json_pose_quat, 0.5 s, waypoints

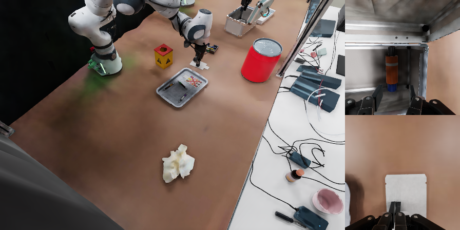R 477 -194 16, 0 0 -100, 2 100 0, 4. L 560 346 171, -5 -22 -97, -21 -95 23, 45. Camera 841 -1129 868, -29 48 -83, 86 52 0
{"right": {"position": [0.477, -0.194, 0.016], "rotation": [0.002, -0.011, -1.000, 0.001], "gripper": 0.004}, "left": {"position": [0.560, 0.346, 0.171], "rotation": [0.113, 0.988, -0.107, -0.011], "gripper": 0.045}}

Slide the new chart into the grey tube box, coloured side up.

{"right": {"position": [0.473, -0.191, 0.015], "rotation": [0.006, -0.011, -1.000, -0.006], "gripper": 0.000}, "left": {"gripper": 0.046}}
